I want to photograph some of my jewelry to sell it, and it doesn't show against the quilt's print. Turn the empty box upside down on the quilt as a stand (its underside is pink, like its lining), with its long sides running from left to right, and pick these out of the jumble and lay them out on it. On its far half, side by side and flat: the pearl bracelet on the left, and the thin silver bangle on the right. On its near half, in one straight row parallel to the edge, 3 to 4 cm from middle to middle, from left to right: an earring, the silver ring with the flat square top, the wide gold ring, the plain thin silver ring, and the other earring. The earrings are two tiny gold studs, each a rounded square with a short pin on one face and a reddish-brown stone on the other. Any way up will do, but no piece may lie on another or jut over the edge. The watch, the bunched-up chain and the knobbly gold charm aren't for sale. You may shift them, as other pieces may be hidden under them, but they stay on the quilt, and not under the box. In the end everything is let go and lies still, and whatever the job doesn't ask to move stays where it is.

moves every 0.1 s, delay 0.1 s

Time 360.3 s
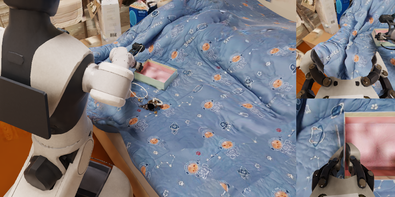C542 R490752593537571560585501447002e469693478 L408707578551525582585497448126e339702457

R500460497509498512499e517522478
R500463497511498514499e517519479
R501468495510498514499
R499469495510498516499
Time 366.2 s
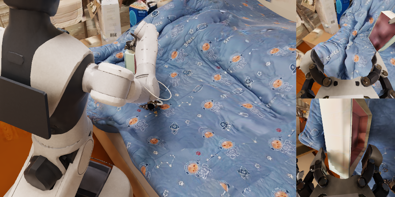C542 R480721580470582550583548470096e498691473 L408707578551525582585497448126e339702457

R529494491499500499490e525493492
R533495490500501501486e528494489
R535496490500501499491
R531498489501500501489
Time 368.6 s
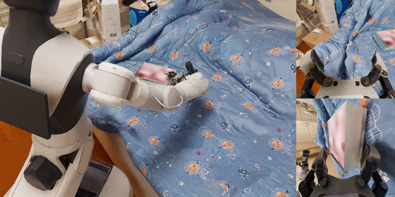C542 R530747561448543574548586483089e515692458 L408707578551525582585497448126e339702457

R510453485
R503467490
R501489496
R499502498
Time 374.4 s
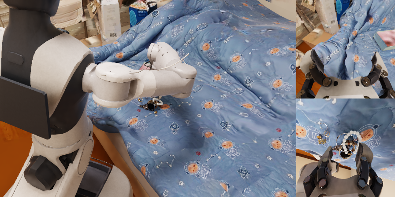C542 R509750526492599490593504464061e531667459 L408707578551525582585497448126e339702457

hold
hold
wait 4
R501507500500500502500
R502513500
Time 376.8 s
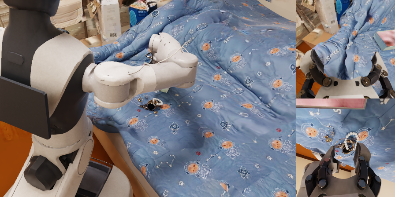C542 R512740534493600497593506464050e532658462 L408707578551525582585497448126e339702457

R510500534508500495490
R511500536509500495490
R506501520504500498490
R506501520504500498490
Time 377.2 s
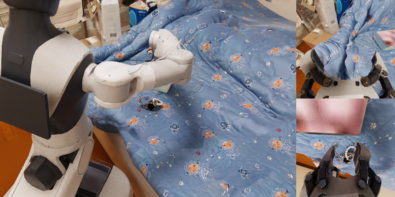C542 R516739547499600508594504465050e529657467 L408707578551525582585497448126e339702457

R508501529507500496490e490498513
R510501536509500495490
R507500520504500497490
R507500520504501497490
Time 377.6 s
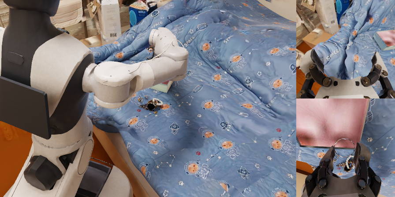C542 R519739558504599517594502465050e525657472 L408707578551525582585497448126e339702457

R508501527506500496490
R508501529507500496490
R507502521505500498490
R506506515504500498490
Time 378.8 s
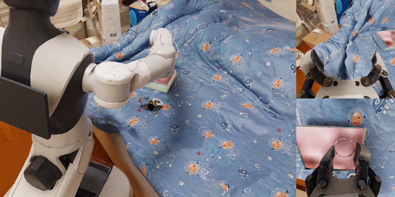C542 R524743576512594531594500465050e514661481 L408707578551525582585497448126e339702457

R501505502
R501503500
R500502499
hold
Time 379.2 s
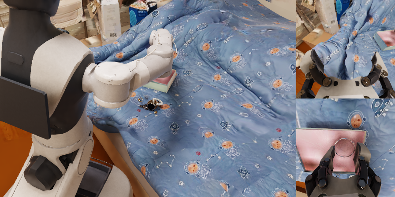C542 R525743577512594532594500465050e512662482 L408707578551525582585497448126e339702457

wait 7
R500505501
R500509503
R500509502
R500506501
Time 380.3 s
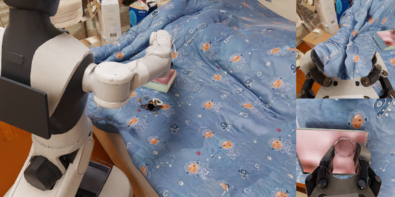C542 R524746577512594531594500466050e511663483 L408707578551525582585497448126e339702457

R501502500501501500514
R500501501501500500512
R500500500500500500509
hold
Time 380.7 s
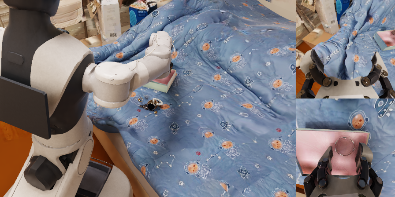C542 R524747578512594532594500465060e510664483 L408707578551525582585497448126e339702457

hold
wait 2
R500490500
R500480500
R498478488498500505500
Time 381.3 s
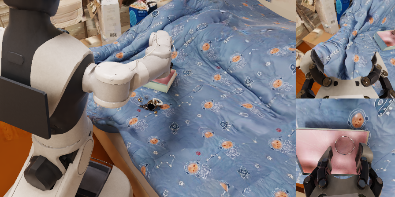C542 R524745577512594531594499465061e512663482 L408707578551525582585497448126e339702457

R495483473494500509500
R497489475495500508500
R494493476496500507500
R492497469495500508500
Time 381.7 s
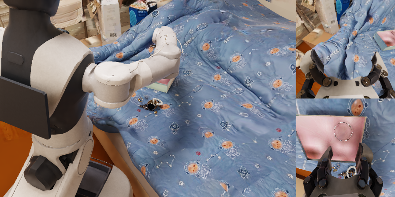C542 R522740567502597524593507464061e521659475 L408707578551525582585497448126e339702457

R494499467495500508500
R494498467495500509500
R492498465494500509500
R493499467494500508500
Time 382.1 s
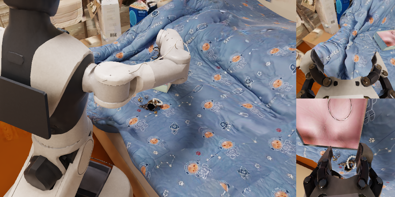C542 R520739555491598517592515463061e528659468 L408707578551525582585497448126e339702457

R492500467494500508500
R492500465494500509500
R493500465495500509500
R494504466495500508500
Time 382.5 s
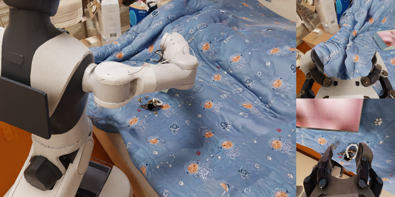C542 R516739539478597508589523461061e534659459 L408707578551525582585497448126e339702457

R493508466494500508500
R493510469494500508500
R496507482497500505500
R498510490499500503500
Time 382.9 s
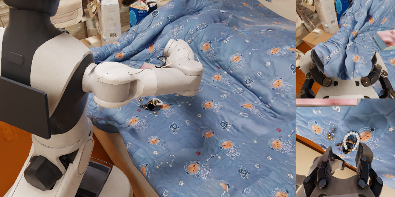C542 R514742529469595501587529459061e537660453 L408707578551525582585497448126e339702457

R498513493499500502500
R499515492498500502500
R499513494
R499511496
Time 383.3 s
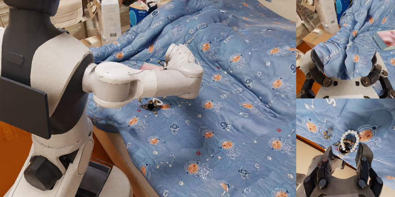C542 R514747526467594500586530459061e537662452 L408707578551525582585497448126e339702457

R498508496499500501500e500497502
R499507497e500496503
R501506498499500501500
R501506498
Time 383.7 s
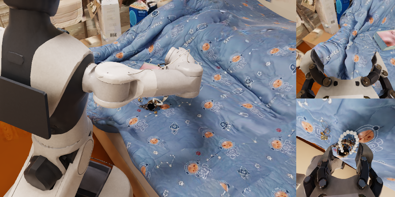C542 R513750524465594499586531459061e536662452 L408707578551525582585497448126e339702457

R500506497
R499504498
R499502499
hold
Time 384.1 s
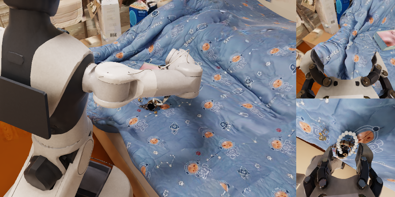C542 R513751524465594498585531458061e536663453 L408707578551525582585497448126e339702457

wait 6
R500507500500500499506
R500514499500501498506
R500513498
R500508499
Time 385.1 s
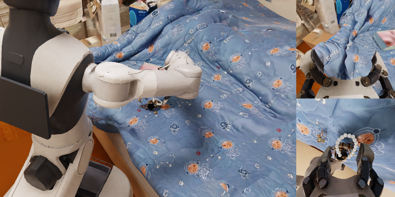C542 R513755523466594499585531458066e536664453 L408707578551525582585497448126e339702457

R501503501500500500478
R501501501500500500477
R501500501500500499485
R500500501500500499489
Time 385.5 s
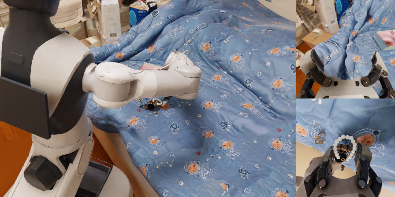C542 R513756523466594499585531457056e535664453 L408707578551525582585497448126e339702457

R500500501500499500489
R500500501500499500489
R501483501502498498490
R501467501504496497490
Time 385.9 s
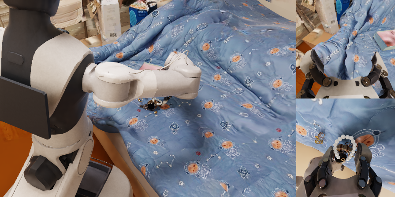C542 R513755523466594498586530458056e536664452 L408707578551525582585497448126e339702457

R500458504508491496490
R500459505511487494490
R498467514511486494490
R496475522511486494490
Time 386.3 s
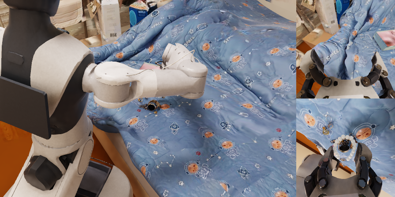C542 R513742524472596505592528473056e539658448 L408707578551525582585497448126e339702457

R494486531510487494490
R493493537510488495490
R496497531507492496490
R497498530507492496490
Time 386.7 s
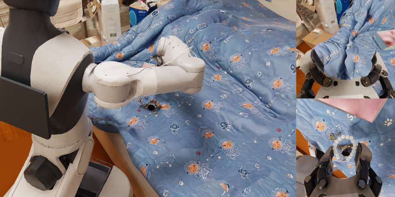C542 R511737536478597513597523494056e538656453 L408707578551525582585497448126e339702457

R496498535508490495490
R496498531507492495490
R497498532507492495490
R496498535508491495490
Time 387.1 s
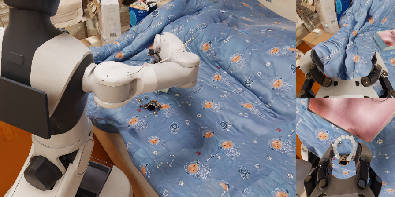C542 R509737548482596520598517508056e534656460 L408707578551525582585497448126e339702457

R496498532507492496490
R497499531507492496490
R497499535508491495490
R495499531507492496490
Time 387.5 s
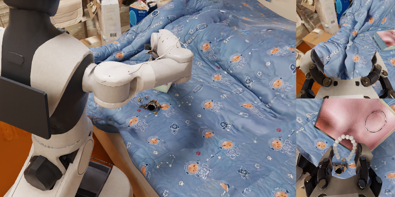C542 R507736561484594529597509522056e529656468 L408707578551525582585497448126e339702457

R495500531507492496490
R497501534508491495490
R496500530506492495490
R497501527506493496490
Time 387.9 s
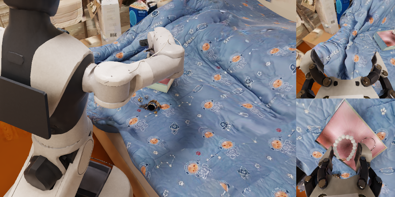C542 R505736574486592537594501535056e522657475 L408707578551525582585497448126e339702457

R497501525506493496490
R498502521505494496490
R498501518504495497490
R500501511502497498490
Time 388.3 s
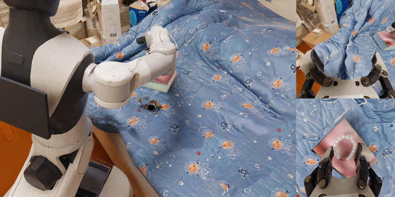C542 R503737584486589543589492545056e515658481 L408707578551525582585497448126e339702457

R501505505503497498490
R501508503504496498490
R500510501503496498490
R501508501502497498490
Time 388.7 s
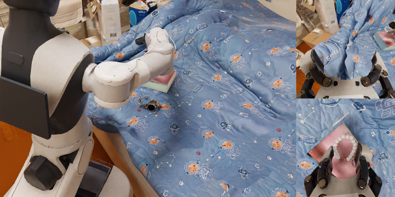C542 R503739586486588546587488548056e513659482 L408707578551525582585497448126e339702457

R501507502502497498490
R501507502502497498490
R499507502503497498490
R500504501502498498490
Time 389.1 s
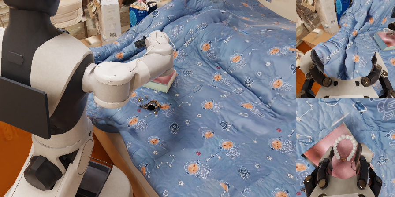C542 R504741587486586548584485552056e513660482 L408707578551525582585497448126e339702457

R500502500
hold
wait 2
R501504501
R500508501
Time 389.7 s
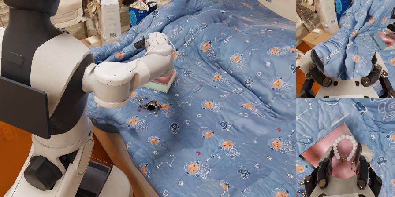C542 R504743587486586549583483553056e513661482 L408707578551525582585497448126e339702457

R500508500
R500506500
R500502500500500500514
R500501500500500500512
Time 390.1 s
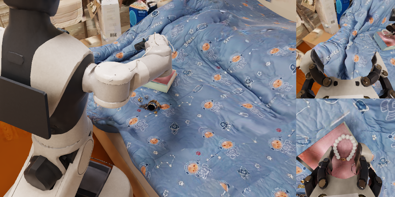C542 R504745587487586549583483553057e512662482 L408707578551525582585497448126e339702457

R500500500500500500509
hold
hold
hold
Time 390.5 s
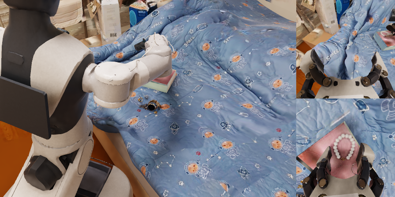C542 R504745587487586549583483553066e512662482 L408707578551525582585497448126e339702457

hold
R500490500
R500480500
R501480487498495499500
R502487472495490497500
R503495474495491497500
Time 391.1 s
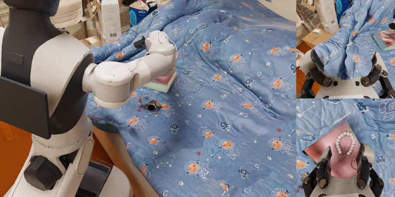C542 R504740583485588546581484557066e516659480 L408707578551525582585497448126e339702457

R501496474496492498500
R501497468496492498500
R503498464495492497500
R502498464495491497500
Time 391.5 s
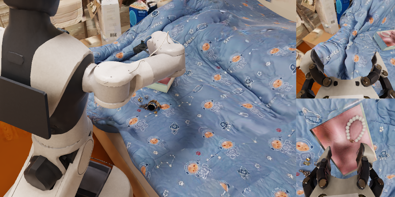C542 R505740570483591538573485567066e524655473 L408707578551525582585497448126e339702457

R501498464495491497500
R503499464495492498500
R502499464496491498500
R503498463496491497500
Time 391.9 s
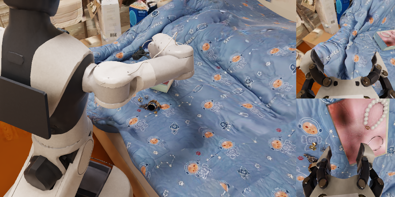C542 R505740556482594529564488576066e531652466 L408707578551525582585497448126e339702457

R502498464495492497500
R502498465495492497500
R502499464495491497500e511500478
R502499463495491498500e511500478
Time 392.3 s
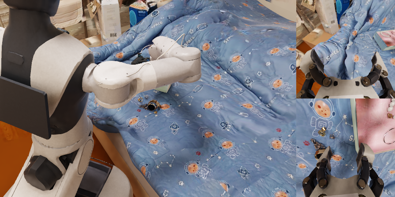C542 R506739541484597520553491584066e536650458 L408707578551525582585497448126e339702457

R500499464496492499500
R502500464496492498500
R502500468496492497500
R502500479497495498500
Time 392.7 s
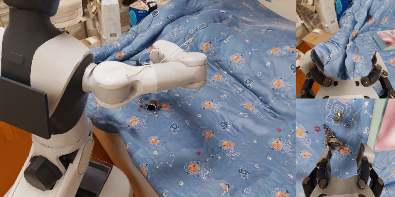C542 R507740526484598512543496590066e540650450 L408707578551525582585497448126e339702457

R501506488498496499500
R501512492498497499500
R500515492498497499500
R500513493498497499500
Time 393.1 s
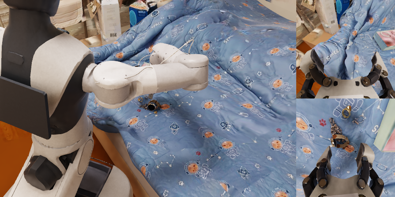C542 R507743521486599508537498593066e540650448 L408707578551525582585497448126e339702457

R500510495
R500508496499499500500
R500507497499498500500
R500507497
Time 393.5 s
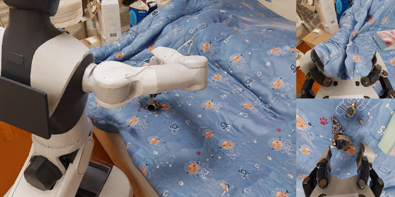C542 R507747519486599506535499594066e540651448 L408707578551525582585497448126e339702457

R500507497499499499500
R501506496
R501504498
Re499496503
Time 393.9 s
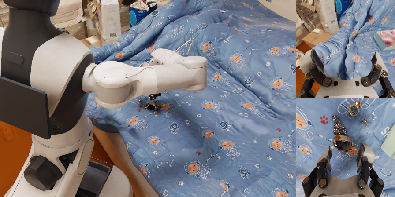C542 R507749518487599505533500594066e540652449 L408707578551525582585497448126e339702457

Re499496503
R501499501
R500498502
R500499502
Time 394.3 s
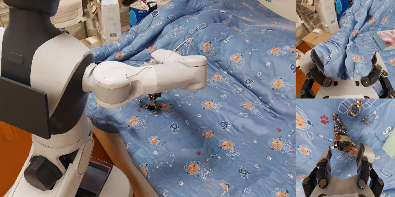C542 R507749518487599504533500594066e540651449 L408707578551525582585497448126e339702457

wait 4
R501505500
R501511499
R500516497
R500516497
R500512498
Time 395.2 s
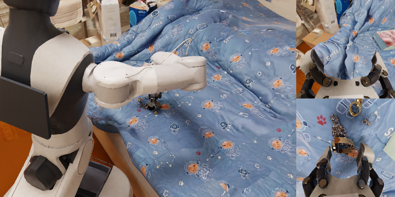C542 R508754518487599505533500594066e539653450 L408707578551525582585497448126e339702457

R500508499
R500504499500501500473
R500501499500501500473
R500501499499500500483
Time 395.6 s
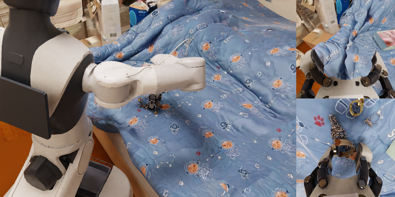C542 R508756518487599505534500594057e539654451 L408707578551525582585497448126e339702457

R500501498499500500484
R500501499500500500484
R500500499500500500484
R500487499
R500474498
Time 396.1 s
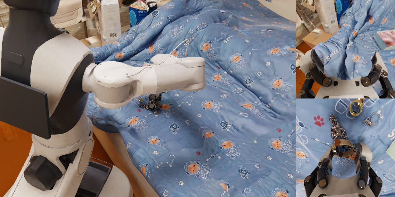C542 R508755518487599504534500594057e539653450 L408707578551525582585497448126e339702457

R513471498
R525475496
R535486493
R535494494
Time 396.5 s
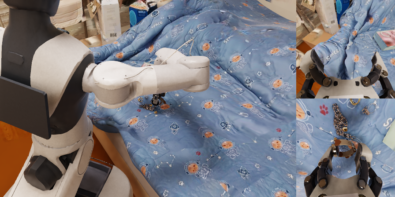C542 R514746516487599504533501594057e541650445 L408707578551525582585497448126e339702457

R532499494
R524499495e502493493
R516506497e501494499
R512511497
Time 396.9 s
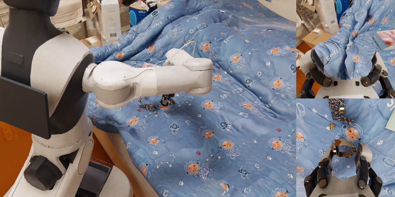C542 R524746514487599505534500594057e542648441 L408707578551525582585497448126e339702457

R507513497
R505512498
R504510498
R504508498
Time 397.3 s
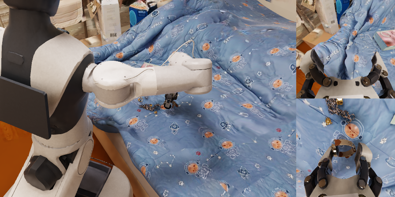C542 R528750513487599505534500594057e542649441 L408707578551525582585497448126e339702457

R503507498e499495506
R503507499e499493507
R505506499
R504504499
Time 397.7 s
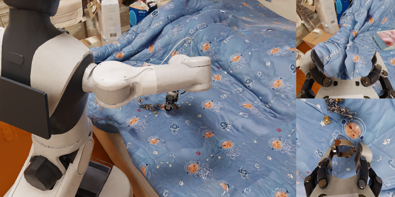C542 R529753512487599505534500594057e542648443 L408707578551525582585497448126e339702457

R501502499
hold
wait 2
R500504500
R500506500
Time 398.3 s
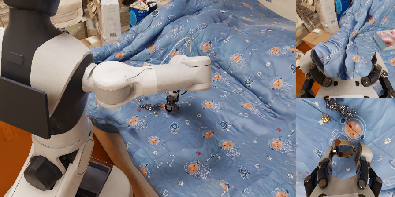C542 R529754512487599505534500594057e542648443 L408707578551525582585497448126e339702457

R500506499
R500505499
R500504500e498495507
R500504500e498493508
